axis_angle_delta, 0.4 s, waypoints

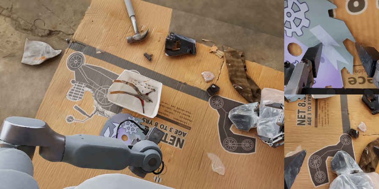R 426 -282 262, 24 60 -76, 97 -12 21, 100. L 289 72 12, 25 11 -96, -26 -95 -18, 51. Camera 97 22 1197, 32 9 -94, 26 -97 0

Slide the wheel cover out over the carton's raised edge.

right position: 0.0 0.0 0.0; rotation: -0.05 -0.56 -0.83 0.1; gripper: 10.1
left position: 0.0 2.1 -0.1; rotation: 0.00 0.08 -1.00 0.4; gripper: 5.0
